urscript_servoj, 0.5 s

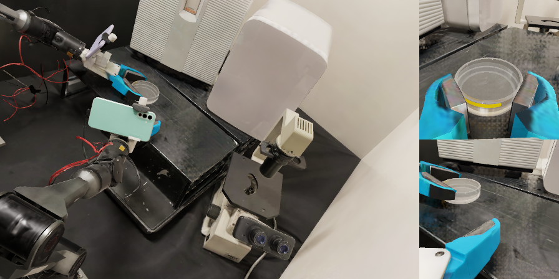R joints 21 64 -25 -36 -24 163, 369 -71 199, 82 51 -25, 52 -85 -3, 121. L joints -1 96 -58 82 -51 71, 469 28 199, 57 -78 -26, -80 -60 4, 91. Camera -175 -517 859, 69 27 -67, 61 -72 34
servoj([0.3746, 1.1157, -0.4290, -0.6246, -0.4264, 2.8394]) # right
rq_move(31) # right
servoj([-0.0256, 1.6837, -1.0038, 1.4323, -0.8870, 1.2376]) # left
rq_move(87) # left

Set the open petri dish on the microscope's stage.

servoj([0.3707, 1.4981, -0.6345, -0.5924, -0.6663, 2.7113]) # right
rq_move(32) # right
servoj([-0.0216, 1.6458, -1.0679, 1.5080, -0.8804, 1.0078]) # left
rq_move(100) # left
